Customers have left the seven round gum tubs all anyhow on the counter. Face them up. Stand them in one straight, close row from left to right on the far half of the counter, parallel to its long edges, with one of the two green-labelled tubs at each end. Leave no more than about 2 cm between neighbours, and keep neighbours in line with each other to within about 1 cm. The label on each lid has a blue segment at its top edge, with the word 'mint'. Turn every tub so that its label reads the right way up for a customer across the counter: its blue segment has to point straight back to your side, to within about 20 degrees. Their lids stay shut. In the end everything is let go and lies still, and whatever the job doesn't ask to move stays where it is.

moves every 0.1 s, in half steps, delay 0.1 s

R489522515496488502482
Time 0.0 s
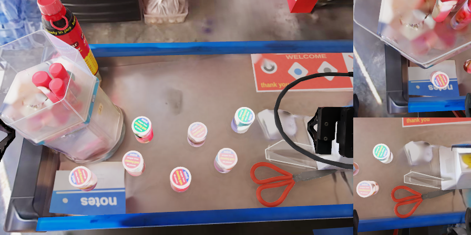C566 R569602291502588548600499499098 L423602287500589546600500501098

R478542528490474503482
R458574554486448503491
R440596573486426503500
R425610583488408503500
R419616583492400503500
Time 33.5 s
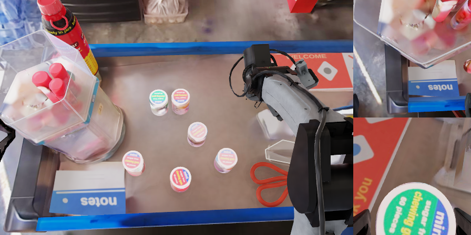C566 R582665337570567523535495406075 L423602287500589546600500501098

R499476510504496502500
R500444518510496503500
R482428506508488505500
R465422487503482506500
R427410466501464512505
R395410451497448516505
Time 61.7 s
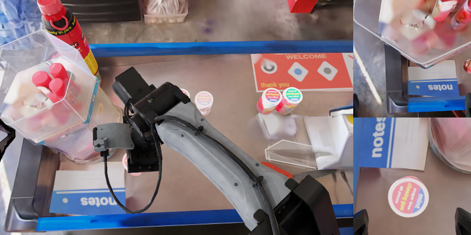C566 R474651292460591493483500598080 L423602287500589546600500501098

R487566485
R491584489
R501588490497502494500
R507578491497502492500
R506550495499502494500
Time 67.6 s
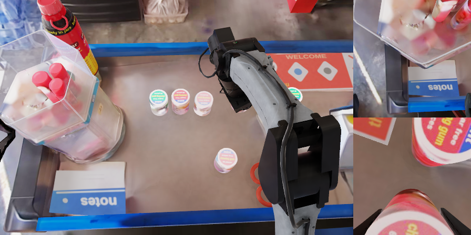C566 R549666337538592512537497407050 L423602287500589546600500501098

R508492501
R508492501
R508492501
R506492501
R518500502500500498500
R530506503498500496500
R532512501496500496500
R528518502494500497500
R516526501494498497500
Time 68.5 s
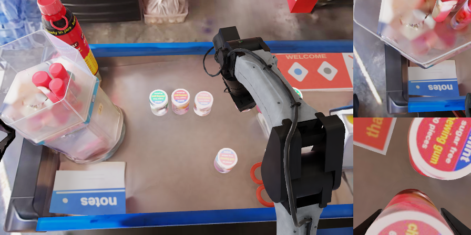C566 R553666337539592512535497406050 L423602287500589546600500501098

R508530501494496497500
R506520499496496496500
R506514497496498496500
R506510497496498498526
R506508499496498498526
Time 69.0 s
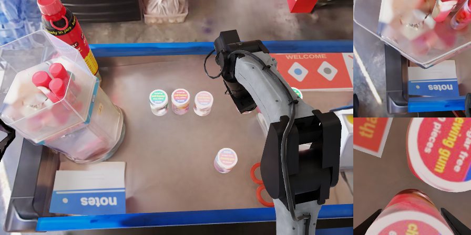C566 R554669337539591510536495407056 L423602287500589546600500501098

R506508499498498498514
R504506500
R504480504502498500500
R503456508506498499500
R486426505510498505500
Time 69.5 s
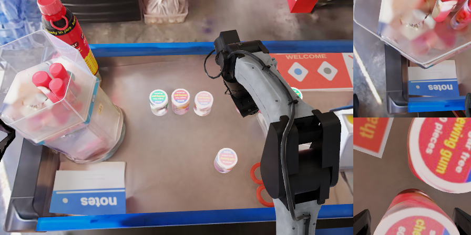C566 R554670337539591510536495407075 L423602287500589546600500501098

R468394505515498511500
R449360488522500518505
R431334474528502526505
R423350426519514534500
R428380386505526540500
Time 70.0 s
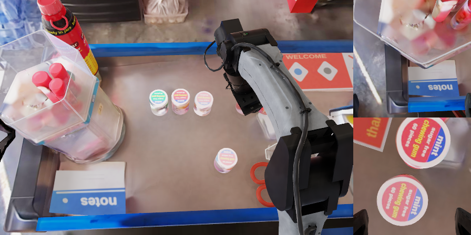C566 R550654332535593512535499406080 L423602287500589546600500501098

R433432355494536547500
R433470347490540549500
R429492354490540549500
R426496366494536549500
R437504403499530540500
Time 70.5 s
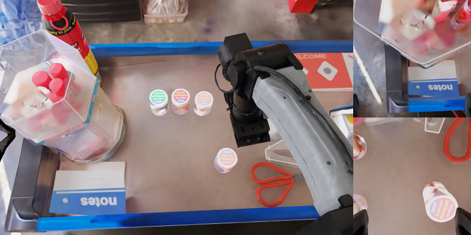C566 R542645307517599503516500401080 L423602287500589546600500501098

R448514430501522532500
R467524461496514518500
R482530477491508509500
R487516491495504506500
R487510493496502504500
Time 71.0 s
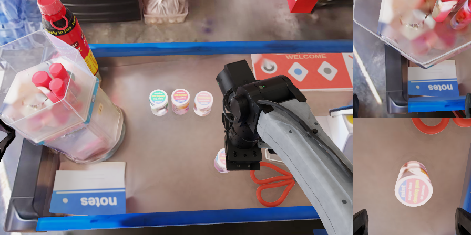C566 R536649294503600500502500400080 L423602287500589546600500501098

R487508493
R487506493
R487506493
R487506493496498504500
R487506493496498504500
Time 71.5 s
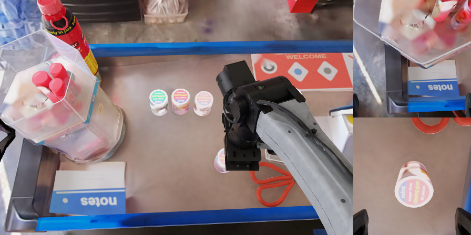C566 R536650294503600500500500400080 L423602287500589546600500501098

R487506493496498504500
R487506493496498504500
R487506493496498504500
R489504493
R492502495
R494500499
R496500498
hold
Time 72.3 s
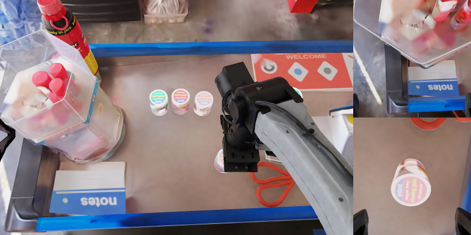C566 R534651293501600498501498400080 L423602287500589546600500501098

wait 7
R498520502
R498542502
R498572498
R499592494
R501588492
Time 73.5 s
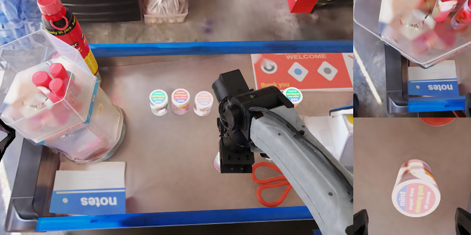C566 R533659294500600501501501400080 L423602287500589546600500501098

R503574490
R501546494
R502528496
R500514498498500500495
R500506498498500500495
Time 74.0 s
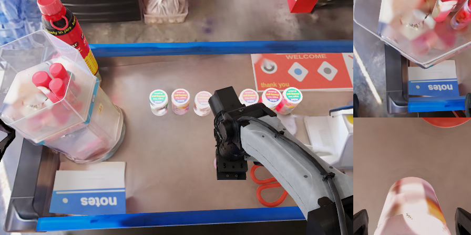C566 R534671293501600499501499400079 L423602287500589546600500501098

R502504498500500500490
R502502500500500500490
R502502500500500500490
R500498502500500500490
R497474510506498501490
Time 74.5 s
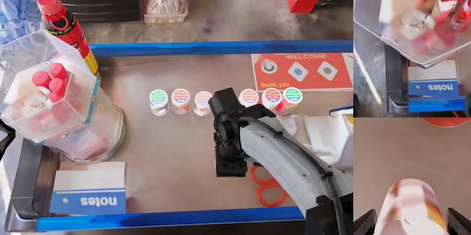C566 R534672293500600499501499400062 L423602287500589546600500501098

R494448519512496505490
R496426526512474505490
R499406534515452507490
R500426548513414507490
R502454552508384505495
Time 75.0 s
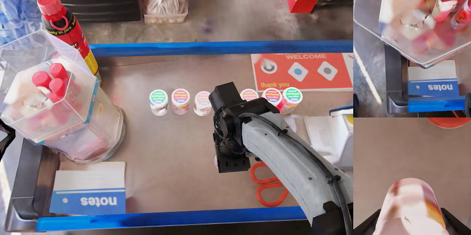C566 R533666294500600498515498401050 L423602287500589546600500501098

R508470551506366501495
R512480551504354498495
R514478551506350497505
R515474555508348499500
R517474555508346499500
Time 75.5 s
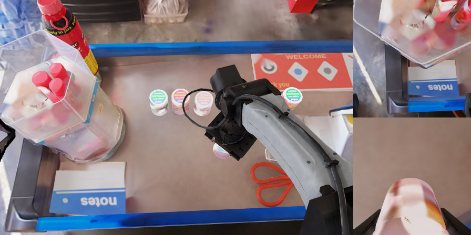C566 R532663302499600498582500443050 L423602287500589546600500501098

R517478553508346497500
R517480553508344497500
R519482553506344497500
R521482554506344497500
R521482556508346497500
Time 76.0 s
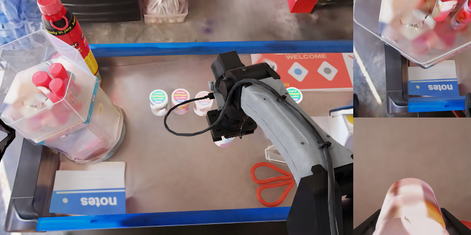C566 R532662310499600499595501532050 L423602287500589546600500501098

R521484556508346497500
R521484554508344497500
R521490556506348497500
R519496559506352497500
R517502559506388499500
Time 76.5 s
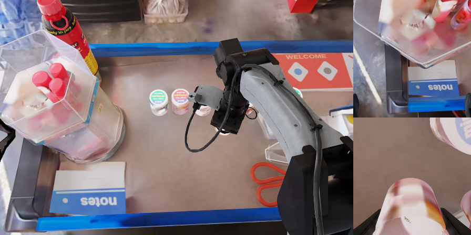C566 R533663318499600500530500595050 L423602287500589546600500501098

R517508553506422499500
R515510533502458500500
R513510515498478498500
R511502511500490500500
R511492515
